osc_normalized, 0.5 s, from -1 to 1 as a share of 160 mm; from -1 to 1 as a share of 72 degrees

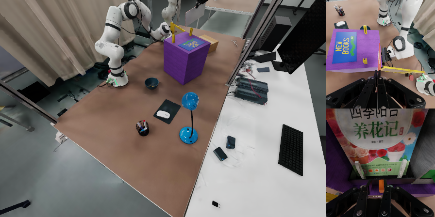R 366 45 125, 68 -25 -69, -37 -93 -3, 36. L 452 164 547, -36 -37 -86, -88 45 17, 4. Camera 856 -1144 861, -29 51 -81, 87 49 -1

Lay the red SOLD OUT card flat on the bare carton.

[-0.292, 0.110, 0.372, -0.011, 0.022, -0.008, 0.18, 0.073, 0.712, -0.529, 0.227, 0.082, -0.153, 0.99]
